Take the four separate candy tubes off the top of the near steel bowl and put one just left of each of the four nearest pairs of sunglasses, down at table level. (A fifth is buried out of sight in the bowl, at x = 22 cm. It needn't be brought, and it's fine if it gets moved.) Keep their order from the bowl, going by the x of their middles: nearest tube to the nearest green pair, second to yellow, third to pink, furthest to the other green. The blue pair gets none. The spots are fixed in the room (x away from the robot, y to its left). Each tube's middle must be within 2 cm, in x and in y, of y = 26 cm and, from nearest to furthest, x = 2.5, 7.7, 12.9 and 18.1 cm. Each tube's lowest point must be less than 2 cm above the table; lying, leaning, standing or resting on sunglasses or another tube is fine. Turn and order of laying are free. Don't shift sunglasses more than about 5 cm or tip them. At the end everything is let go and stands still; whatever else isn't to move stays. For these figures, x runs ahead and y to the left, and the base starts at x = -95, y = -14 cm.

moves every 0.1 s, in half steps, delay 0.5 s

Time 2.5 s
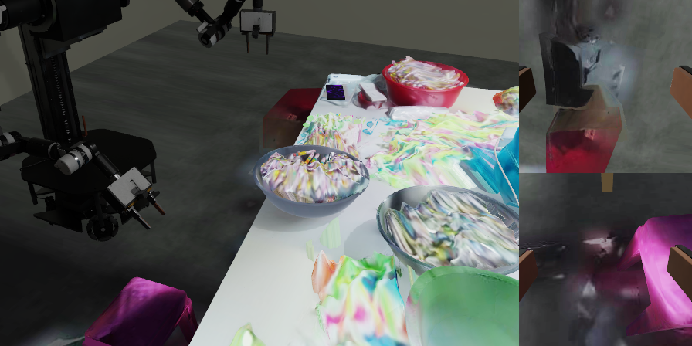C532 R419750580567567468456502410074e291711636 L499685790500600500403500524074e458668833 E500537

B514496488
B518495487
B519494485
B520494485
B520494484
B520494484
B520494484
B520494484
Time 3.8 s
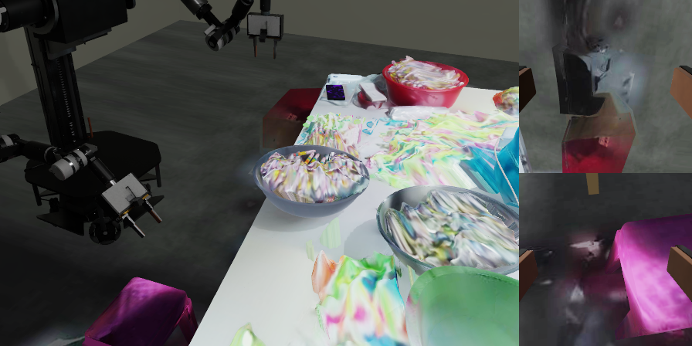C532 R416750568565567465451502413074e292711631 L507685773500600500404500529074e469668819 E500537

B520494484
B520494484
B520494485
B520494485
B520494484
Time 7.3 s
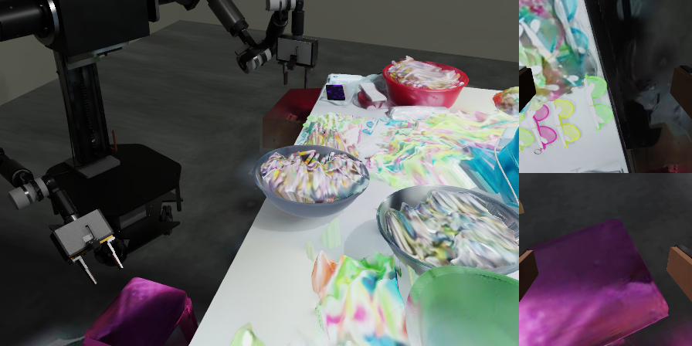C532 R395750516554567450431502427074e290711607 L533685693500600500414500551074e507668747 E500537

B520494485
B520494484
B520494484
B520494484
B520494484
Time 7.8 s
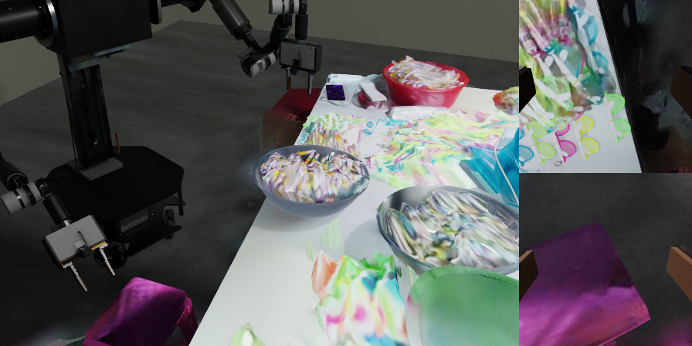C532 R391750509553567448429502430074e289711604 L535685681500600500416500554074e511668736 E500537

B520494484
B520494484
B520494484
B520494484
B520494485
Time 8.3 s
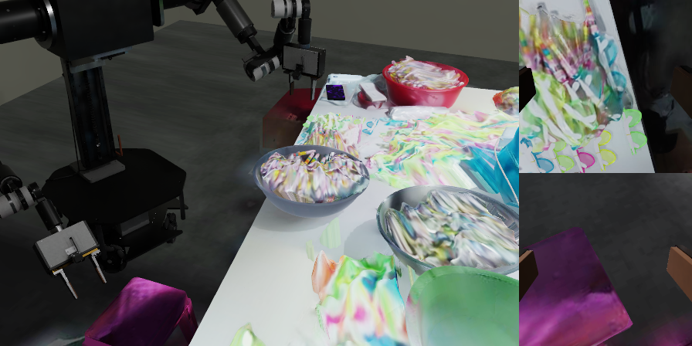C532 R387750503551567447427502432074e288711601 L537685670500600500418500557074e514668726 E500537

B520495485
B520495485
B520495484
B520494484
B520494484
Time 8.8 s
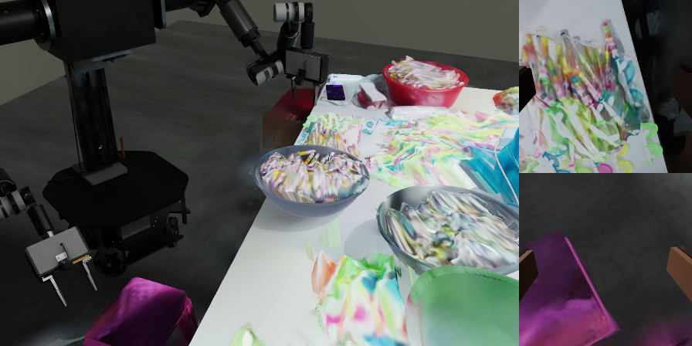C532 R382750495549567445424502435074e287711597 L538685657500600500420500560074e517668713 E500537

B520494484
B520494484
B520494484
B520494484
B520494484
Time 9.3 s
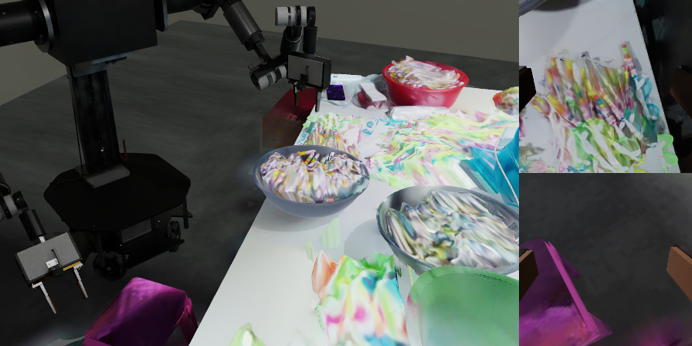C532 R378750489547567443422502437074e286711594 L539685645500600500422500563074e520668702 E500537

B520495484
B520495485
B520495485
B520495484
B520494484
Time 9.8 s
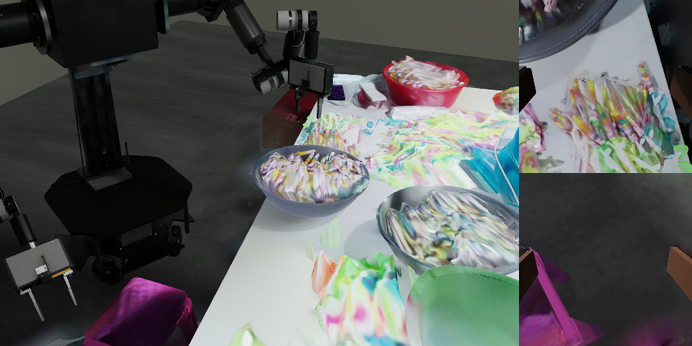C532 R372750482545567441420502440074e284711590 L539685633500600500424500566074e523668691 E500537

B520494484
B520494484
B520494484
B520495484
B515496488
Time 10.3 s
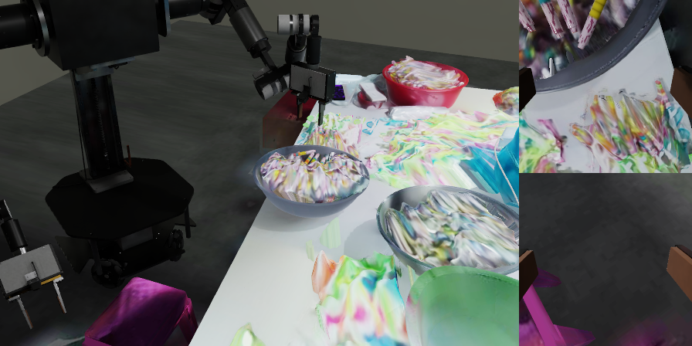C532 R367750476543567440418502443074e283711587 L539685621500600500427500568074e525668679 E500537

B510497493
B506498496
hold
hold
hold
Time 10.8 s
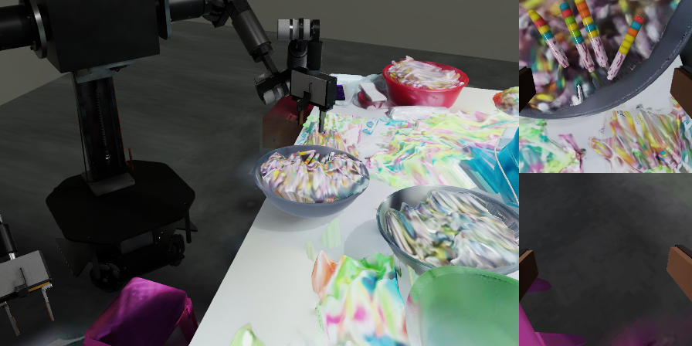C532 R362750470541567439416502446074e282711585 L539685609500600500429500571074e526668669 E500537

hold
L497510505500508500500e498508506
L492534516500524500500e495528523
L487558532502542501500e490548538
L483568541502550501500e486556548
L481562540500546500500e486552548
L486542529500530500500e490534534
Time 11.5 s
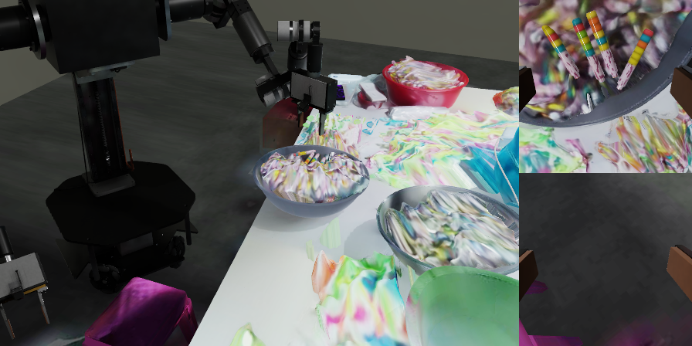C532 R361750469540567438416502447074e281711584 L538685607500600499432500573074e526671667 E500537

L494518513500512500500e496514514
L499504502
hold
hold
hold
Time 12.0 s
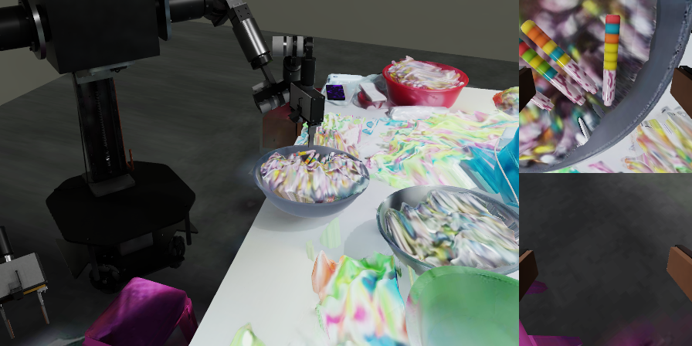C532 R361750469540567438415502447074e281711584 L534700615500600500464500593074e524680675 E500537

L500502500500500500460
L500506500500500500460
L500510500502500501468
L500510500502500501483
L500512500500500500492
L500514500
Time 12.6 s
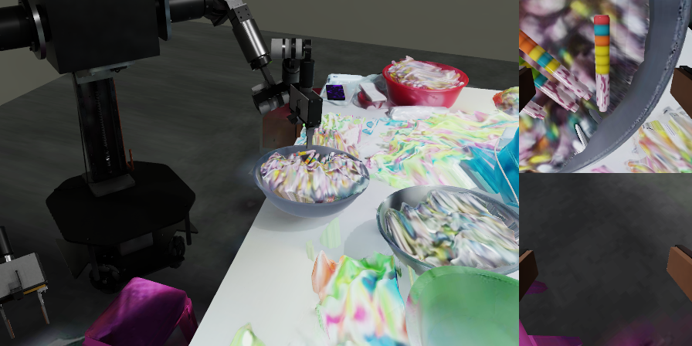C532 R361750469540567438415502447074e281711584 L534700615500600499465500594054e523682677 E500537

L500516500
L500518500
L499524502
L499528502
L502518501
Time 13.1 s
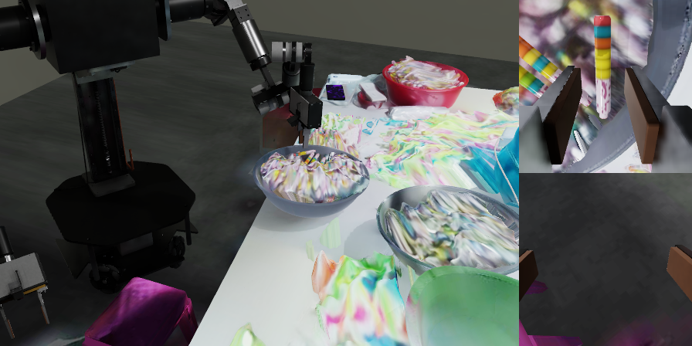C532 R361750469540567438415502447074e281711584 L534703615499600500465500594022e523683678 E500537

L502512501
L500514500
L500512500
L500508500
L500504500500500500478
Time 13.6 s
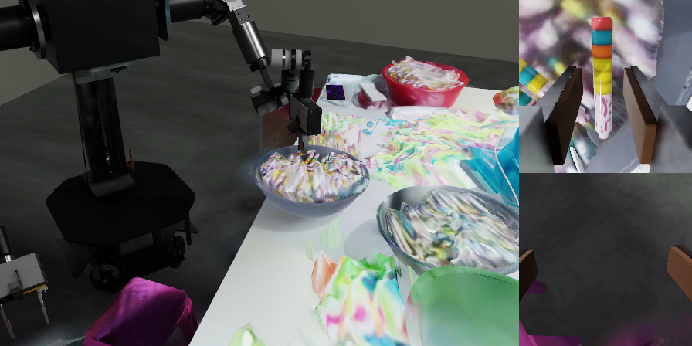C532 R361750469540567438415502447074e281711584 L534709615499600500465500594022e522685680 E500537

L499500502500500500478
L499500502500500500492
L500500500500500500492
L500500500500500500492
L500490500
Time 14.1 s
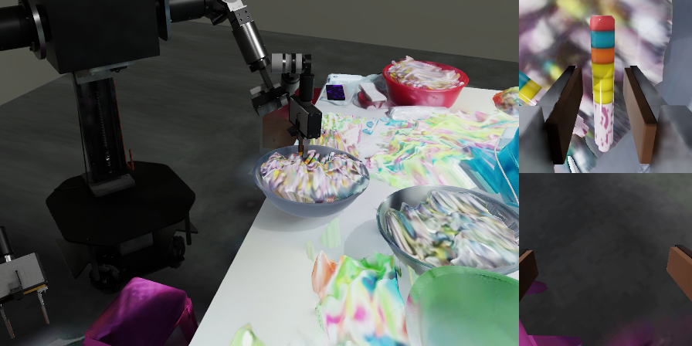C532 R361750469540567438415502447074e281711584 L534711615500600500465500594008e522686681 E500537

L500480500
L501474498
L500472500
L500470500
L499470497
L499470497e494490480
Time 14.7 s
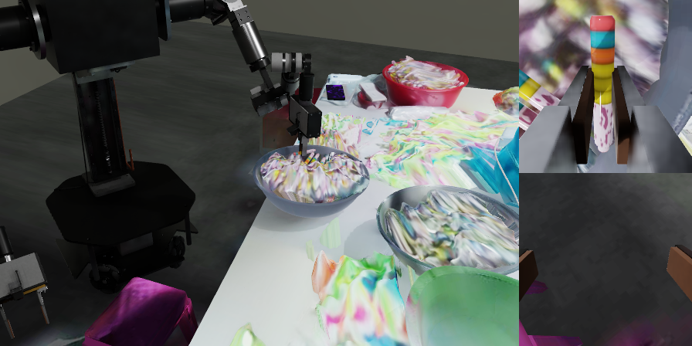C532 R361750469540567438415502447074e281711584 L534709615500600500465500594009e522685681 E500537

L501472498e493492481
L501486498
L500496500
hold
hold
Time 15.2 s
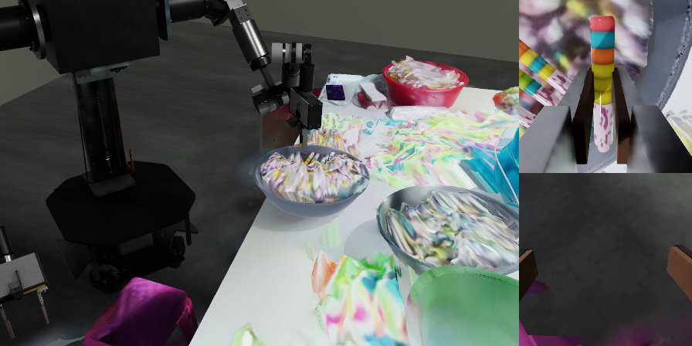C532 R361750469540567438415502447074e281711584 L534702616500600500465500594009e523682677 E500537

hold
L504500500500496500492e500500500
L520498506498486499492e501502506
L540496516496474500492e502504511
L561498527493462500492e504506517
L578498538493450500492e505508522
L590498553493440500492e506508525
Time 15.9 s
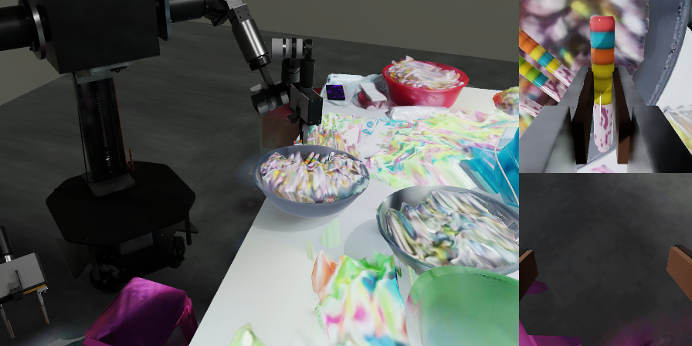C532 R361750469540567438415502447074e281711584 L535700615500600500464500593009e522682676 E500537

L601500569493432500492e506510528
L608504588493424500492e506512532
L609506608492416502492e506512535
L606510627492410502492e504512535
L599514646493406503492e502512537
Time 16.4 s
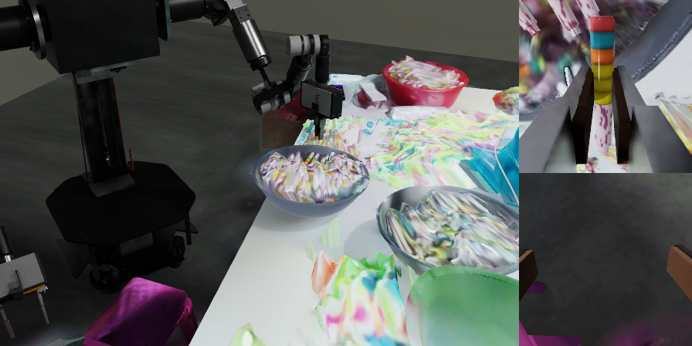C532 R361750469540567438415502447074e281711584 L552699624501600494430505571009e523684681 E500537

L585518661495406504492e502512537
L569522672495404504492e501512536
L549526680497402505492e499512535
L528528684498406506492e498510532
L508530681498408506492e497510531
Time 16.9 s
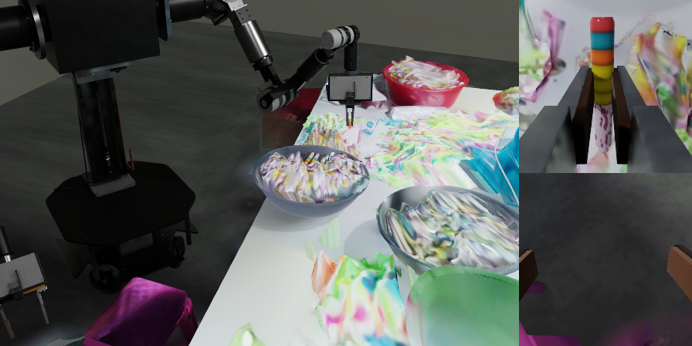C532 R360750469540567438415502447074e281712584 L581701655507599490400507497009e524687689 E500537

L489532673498410506492e498510529
L474530661500416507492e497508527
L462530646499422509492e499506523
L454530627499430509492e499504521
L450526608500438507492e496504517
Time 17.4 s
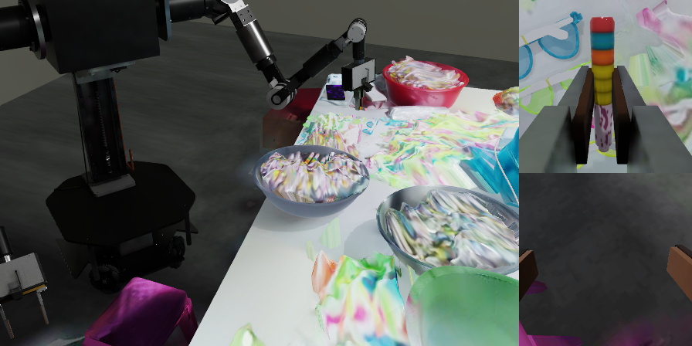C532 R360750469540567438415502447074e281712584 L592708703509599495441502419009e524690698 E500537

L451522588500448507492e497504512
L458518566500460504492e498502511
L468512546501470503492e497502508
L481508526501482503492e500500504
L495502508e501500503
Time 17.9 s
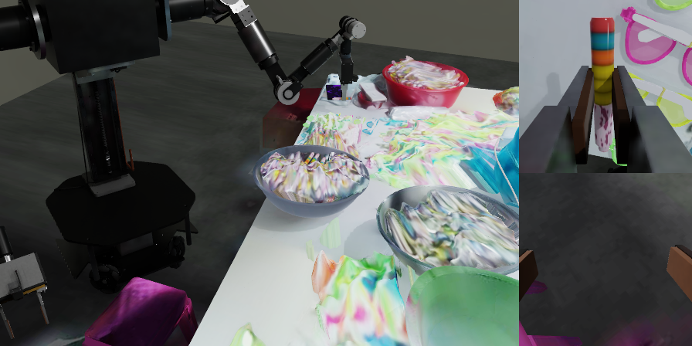C532 R361750469540567438415502447074e281712584 L582716741503600500508500400009e523691704 E500537

hold
hold
hold
hold
L501512503
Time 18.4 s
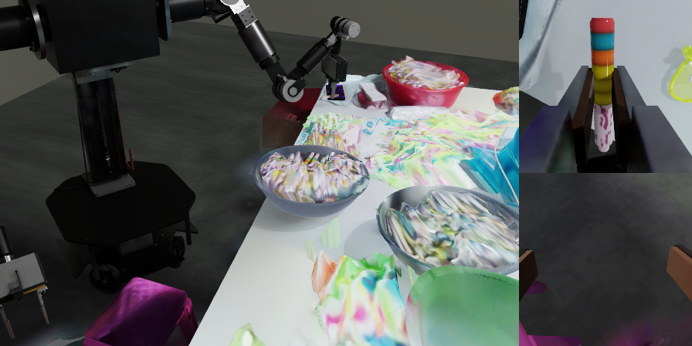C532 R361750469540567438415502447074e281712584 L575719751500600500531500405009e522692706 E500537

L500524504
L500528504
L500528504
L500528504
L500518504
L499518502
L500526500
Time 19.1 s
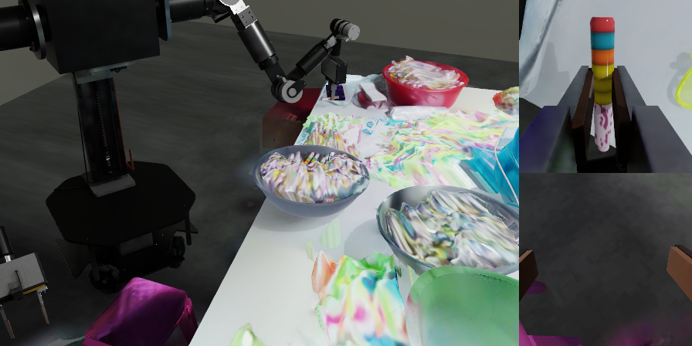C532 R361750469540567438415502447074e281712584 L575723752500600500531500405009e521693706 E500537

L500522500
L500516500
L500516500
L498512499
L498506499
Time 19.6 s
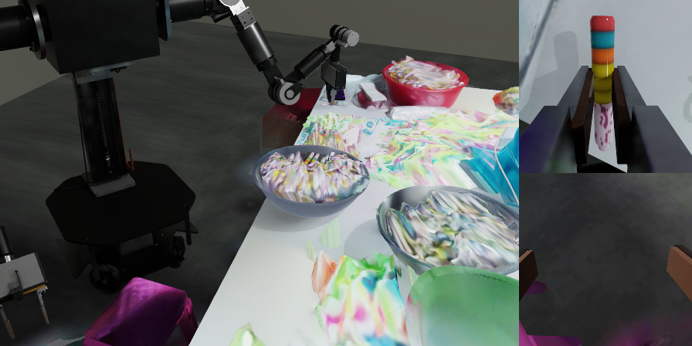C532 R361750469540567438415502447074e281712584 L575730753500600500531500405009e519695706 E500537

L500502500500500500520
L500500500500500500520
L500500500500500500509
hold
hold
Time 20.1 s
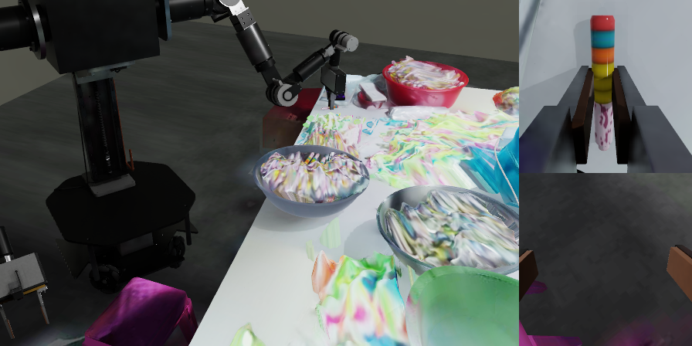C532 R361750469540567438415502447074e281712584 L575733753500600500531500405009e517696706 E500537

hold
L500488500
L500476500
L500480500
L502480501
L502474501
L500470500
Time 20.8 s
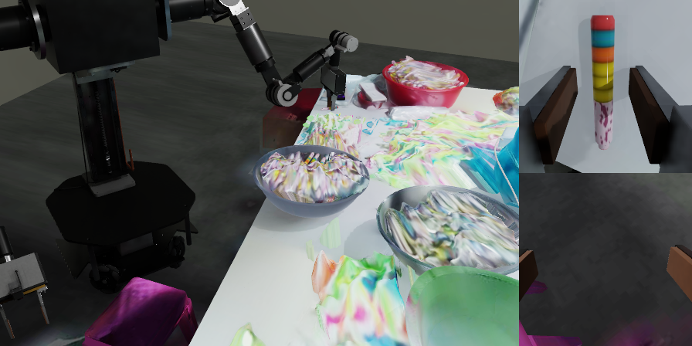C532 R361750469540567438415502447074e281712584 L575732753500600500531500405028e517696706 E500537

L501472498
L503472499
L502470501
L500472500
L500486500
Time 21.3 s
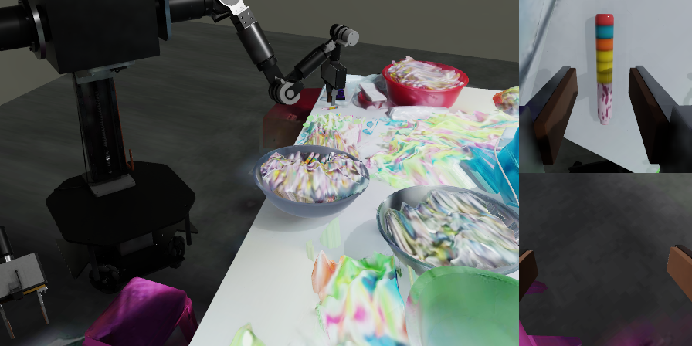C532 R361750469540567438415502447074e281712584 L575726753500600500531500405028e520694707 E500537

hold
hold
hold
L505498496500502500500e503498499
L516496482498508499500e502498497
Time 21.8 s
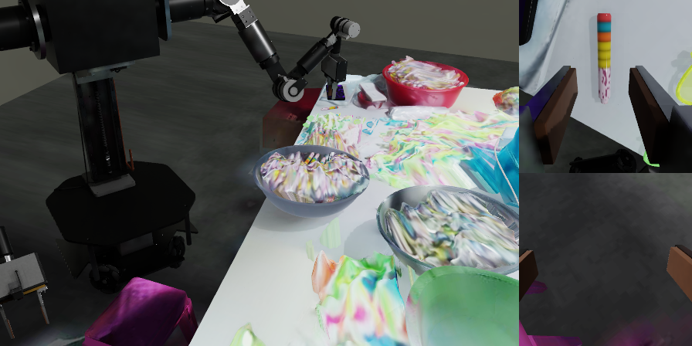C532 R361750469540567438415502447074e281712584 L575719753500600500531500405028e523692707 E500537

L530492460498518496500e503496492
L543488440499526494500e503496488
L552484419499534494500e504494483
L557480399499540494500e506492480
L557478377498546492500e506490475
L554474356498552492500e504488472
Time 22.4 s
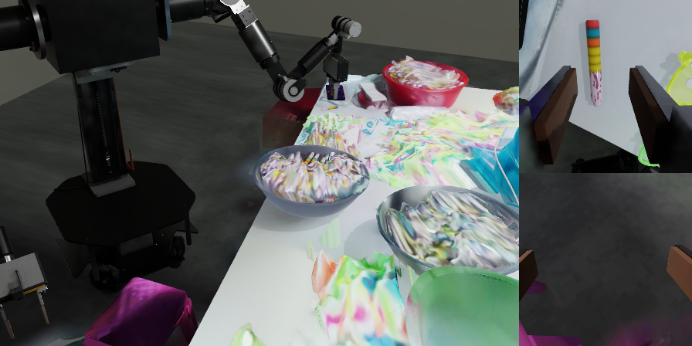C532 R361750469540567438415502447074e281712584 L578719749502600499524499403028e524692706 E500537

L546472339497558493500e508486469
L532470323497562493500e507484467
L516468311497564493500e506484464
L497468304499566494500e507482459
L475470301499568494500e505480458
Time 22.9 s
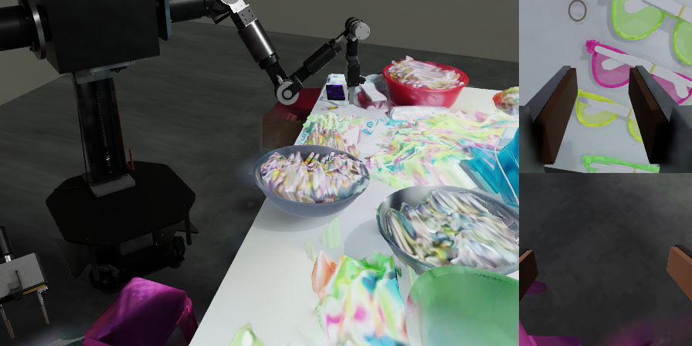C532 R361750469540567438415502447074e281711584 L593713719507600496485498401028e525689701 E500537

L454472305499568494500e504480457
L435474312502568497500e503476454
L417476321503566499500e504474453
L402480338503564499500e503474454
L392484357506562499500e499476457
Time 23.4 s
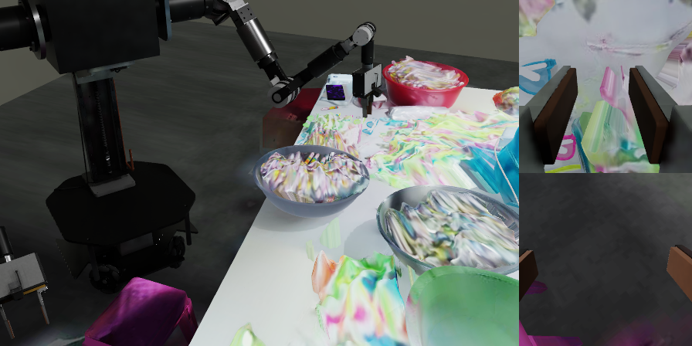C532 R361750469540567438415502447074e281711584 L595705668508599489430498429028e527684691 E500537

L389490377508560498500e499476457
L389494396508556498500e497476460
L390496416508550498500e495478463
L398500433508544498500e494480465
L409502449508538498500e495482471
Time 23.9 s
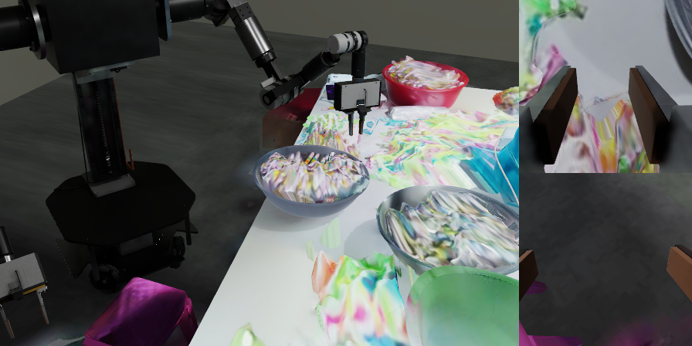C532 R361750469540567438415502447074e281711584 L572699622502599488402500483028e527678679 E500537

L423504465507532500500e494484475
L440504476507526500500e496486481
L456504484506518499500e496488483
L475502491503510499500e498494492
L490500496e499496494
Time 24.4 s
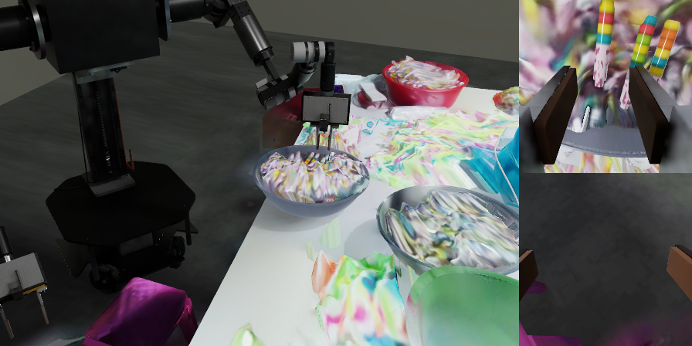C532 R360750469540567438415502447074e281711584 L544699600500600496404501528028e526673670 E500537

hold
hold
hold
hold
L499510497
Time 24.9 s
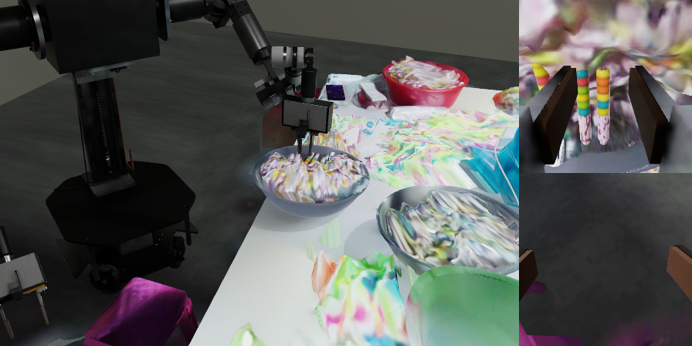C532 R360750469540567438415502447074e281711584 L534700596500600500409500541028e525671666 E500537

L498522492
L497528493
L497526493
L496528495
L498528496
L498518499
L499512502
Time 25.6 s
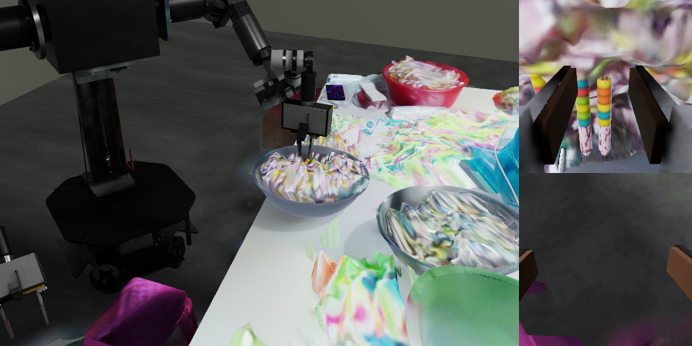C532 R360750469540567438415502447074e281711584 L534704595500600500409500541028e525672667 E500537

L501512503
L503510507
L504506509
L508502517
L511502524
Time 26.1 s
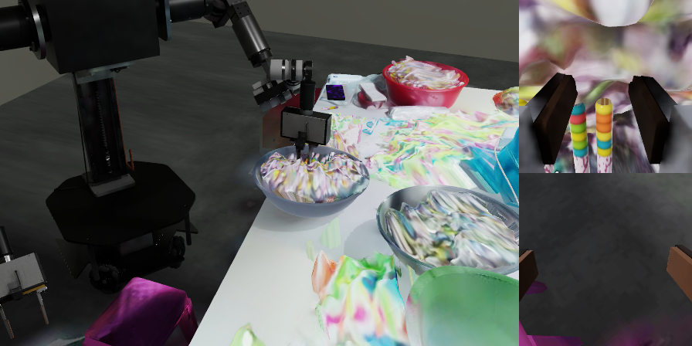C532 R360750469540567438415502447074e281711584 L533709594500600500409500541028e524674668 E500537

L506502516
L506500516
L509500520
L506502516
L501502506
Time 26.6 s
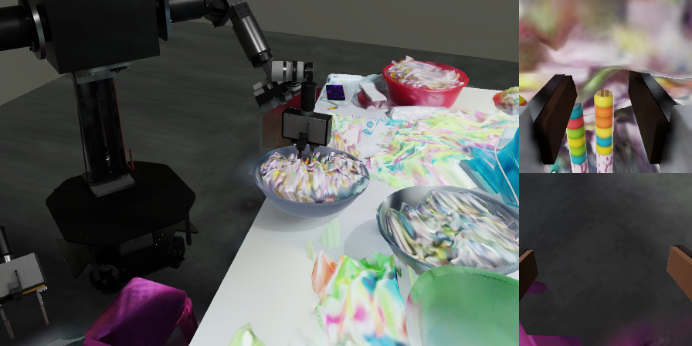C532 R360750469540567438415502447074e281711584 L535710598500600500409500541028e525675670 E500537

L498504499
L498502499500500500472
L500500500500500500472
L500500500500500500492
L500500500500500500492
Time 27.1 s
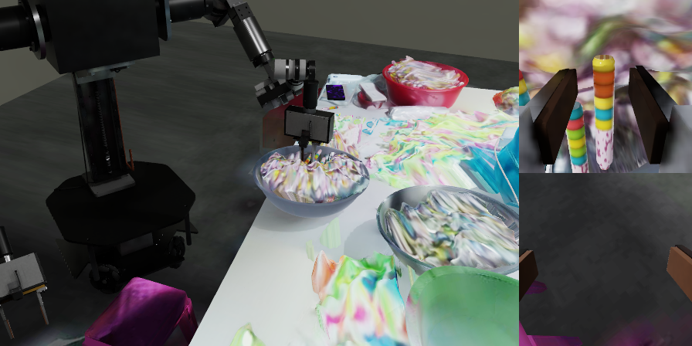C532 R360750469540567438415502447074e281711584 L536711601500600500409500541028e526677673 E500537

L500500500500500500492
L500490500
L500480500
L500474500
L500472500
L501472498
L501472498
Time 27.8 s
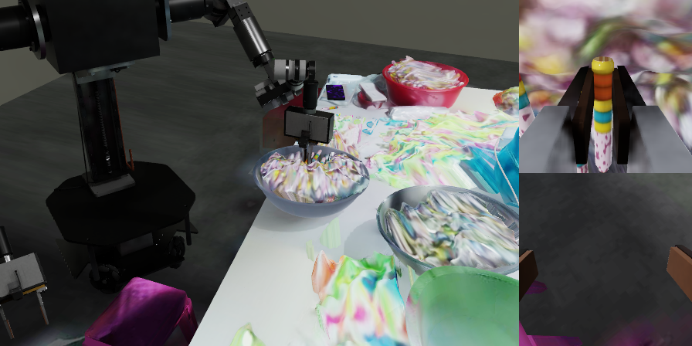C532 R360750469540567438415502447074e281711584 L536710601500600500409500541009e526676673 E500537

L499470497
L498472499
L500484500
L501496498
hold
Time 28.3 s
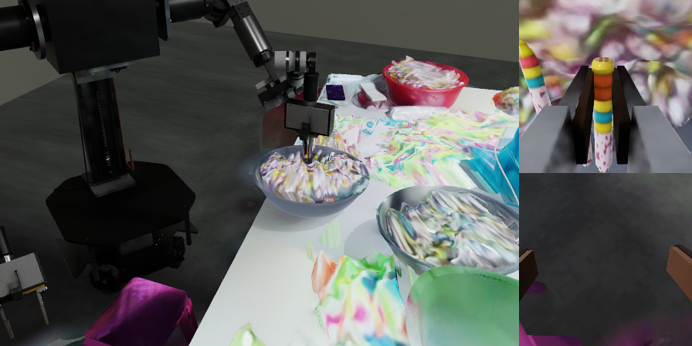C532 R360750469540567438415502447074e281711584 L536703601500600500409500541009e527674671 E500537

hold
hold
L506500502500498500492e500500500
L522498507497490501492e501502506
L544496516496480500492e506506513
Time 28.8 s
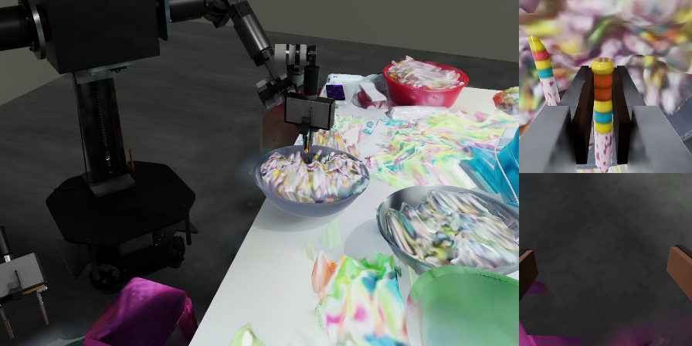C532 R360750469540567438415502447074e281711584 L536700601500600500409500541009e527672670 E500537

L567498526496472500492e507508519
L585498538493464500492e508510524
L602498553493454500492e508514531
L616500571493448500492e509514534
L624504593491442499492e508518540
L627508614493436500492e508518543
L624512633494434501492e508516543
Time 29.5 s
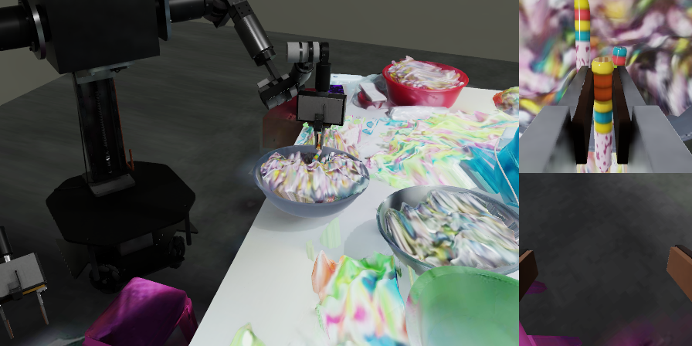C532 R360750469540567438415502447074e281711584 L550699606501600495402502521009e529674674 E500537

L616516654494430501492e506518546
L604520672497428501492e503518547
L587524688499426502492e503516544
L567528696498426503492e503516544
L545530701500428504492e501514543
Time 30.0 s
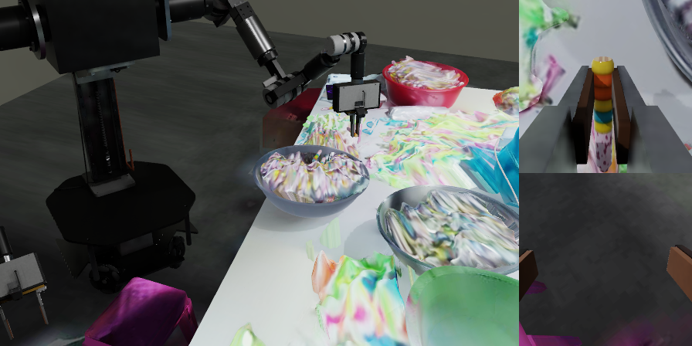C532 R360750469540567438415502447074e281711584 L583700633505599490406501466009e531678684 E500537

L523532699501430506492e500512540
L502532691501434506492e500512538
L486532678502436508492e499510535
L473530663502440508492e500508533
L461528644500448507492e499508528
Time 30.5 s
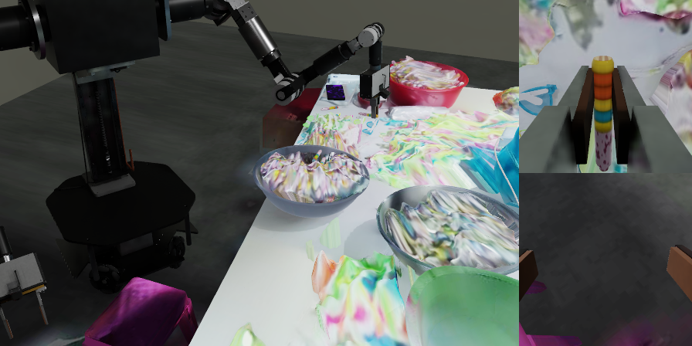C532 R360750469540567438415502447074e281712584 L605707684509599493450499414009e531683695 E500537

L458526622500454507492e498506522
L457524601501460506492e497506519
L462518578501470506492e498504515
L471512553500478504492e500502512
L483508530501486503492e500502507
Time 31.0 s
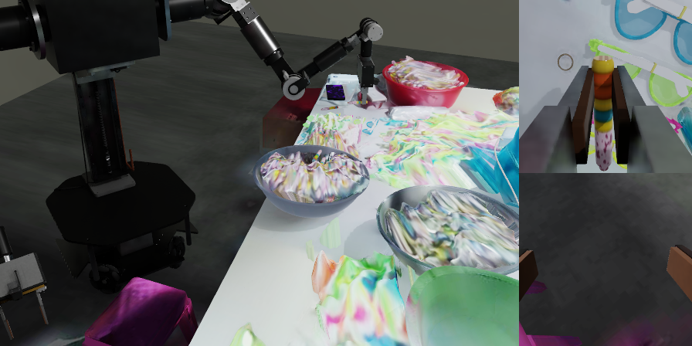C532 R360750469540567438415502447074e281712584 L600715730505600499505499400009e531685704 E500537

L492504512e499500502
hold
hold
hold
hold
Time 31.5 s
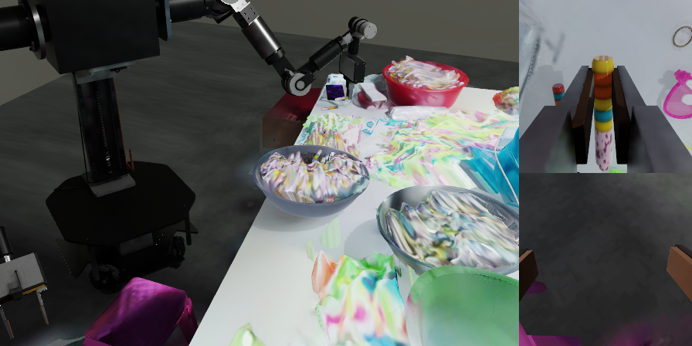C532 R360750469540567438415502447074e281712584 L592719748500600500531500405009e531686708 E500537

L500510500
L501522498
L500528500
L498530499
L498528499
L498516499
L499518502
